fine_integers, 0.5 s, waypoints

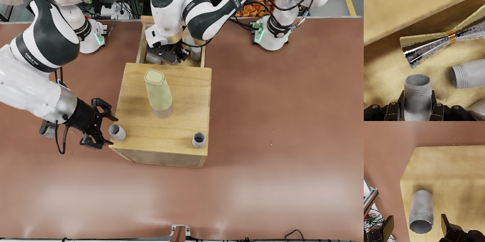R 654 -194 392, 6 38 -92, -99 10 -3, 76. L 275 -5 247, -12 5 -99, -49 -87 2, 41. Camera 854 37 1046, -34 -2 -94, 0 100 -2
65415,-19424,39167,-18909,20726,3508,7598,27528,-517,24712,-30164,7951,2076,4057

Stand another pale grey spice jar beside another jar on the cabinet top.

61437,-20166,42904,-18968,20842,3910,7613,28358,633,32120,-30141,12379,3344,91
